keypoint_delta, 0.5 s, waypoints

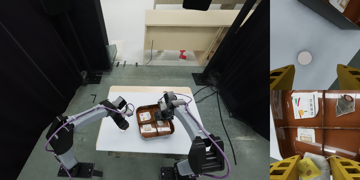R 154 729 341, -30 94 14, 95 28 13, 39. L -89 769 320, 34 94 -6, 58 -25 -77, 58. Camera 870, -1 78 63, 100 2 0

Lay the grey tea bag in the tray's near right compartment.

R513585503575530479570496477 L518520490423534506425494524
